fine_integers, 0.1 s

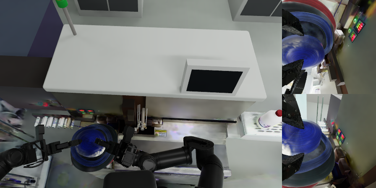R 354 176 278, 45 64 -62, -7 -67 -74, 66. L 351 296 277, 36 -69 -63, -3 -68 73, 65. Camera 75 -40 1342, 47 -1 -88, -2 -100 -1
35370,17582,27838,-22658,3238,-5008,6620,35086,29626,27698,22803,1507,4482,6548

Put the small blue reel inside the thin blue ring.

34979,19089,28493,-22343,2950,-4904,6020,34762,28080,27875,22354,1346,4215,6037
